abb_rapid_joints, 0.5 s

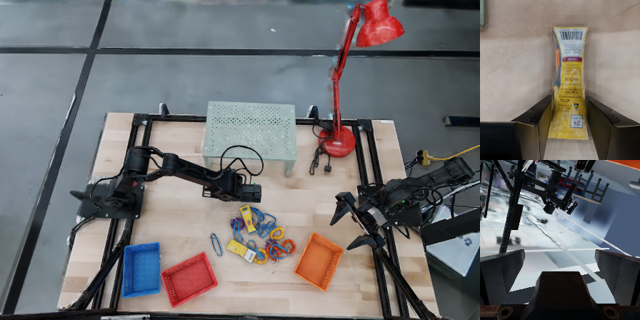R joints 24 5 0 3 -16 -20, -134 -254 190, -62 79 -3, -74 -59 -33, 79. L joints 1 120 78 -47 -21 -87, 49 80 12, 35 -1 -94, -7 -100 -2, 30. Camera -300 40 1019, 43 0 -90, 2 -100 1
T_ROB_R: MoveAbsJ [24.2,4.9,0.4,3.1,-15.6,-19.6], vmax, fine, tool0;
T_ROB_R: g_MoveTo 79.2;
T_ROB_L: MoveAbsJ [0.6,120.1,77.7,-46.5,-20.7,-86.8], vmax, fine, tool0;
T_ROB_L: g_MoveTo 29.6;

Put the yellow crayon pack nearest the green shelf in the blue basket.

T_ROB_L: MoveAbsJ [-1.7,115.0,78.5,-54.9,-18.9,-90.6], vmax, fine, tool0;
T_ROB_L: g_MoveTo 0.0;
